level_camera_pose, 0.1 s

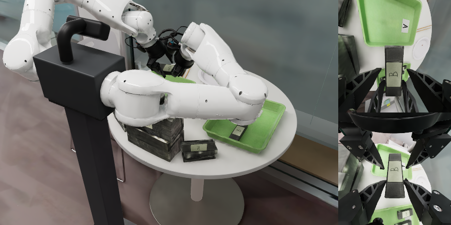R 23 646 1150, -27 78 56, 45 -42 79, 41. L -10 653 1173, 41 88 23, 45 -42 79, 61. Camera 922, -1 60 80, 100 1 0
R506662537473578556545458579041 L497663543541588523545458579061

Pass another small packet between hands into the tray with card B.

R507662537474577558547458577026 L495659542541588523546458578062
